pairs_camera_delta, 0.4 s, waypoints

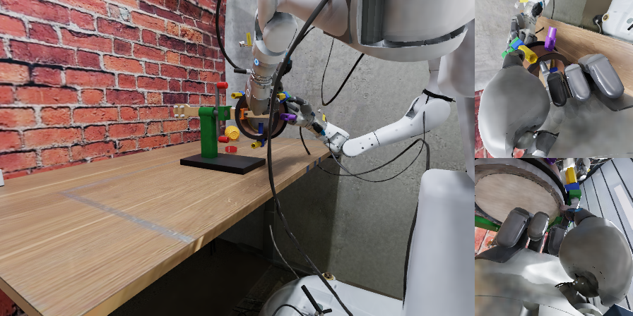R 167 -209 896, -48 -3 -87, 84 26 -47, 0, tips -52 -162 220, -56 -165 222, -30 -140 134, -6 -137 139, 10 -146 127. L 118 -181 799, 73 6 68, -45 79 41, 34, tips -61 149 218, -60 193 219, -28 153 120, -7 157 116, 12 161 110. Camera 242, 0 -98 -22

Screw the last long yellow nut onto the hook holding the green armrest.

R: position x=+0 y=+0 z=+0 thumb thumb_x=-1 thumb_y=+1 thumb_z=+0 middle middle_x=+0 middle_y=+0 middle_z=+0 | L: position x=+3 y=-5 z=+6 rotation rx=+2.8 ry=+0.8 rz=-1.6 grip=-10 thumb thumb_x=+2 thumb_y=+3 thumb_z=-1 index index_x=+1 index_y=-3 index_z=-1 middle middle_x=+0 middle_y=+0 middle_z=+0 ring ring_x=+0 ring_y=+0 ring_z=+0
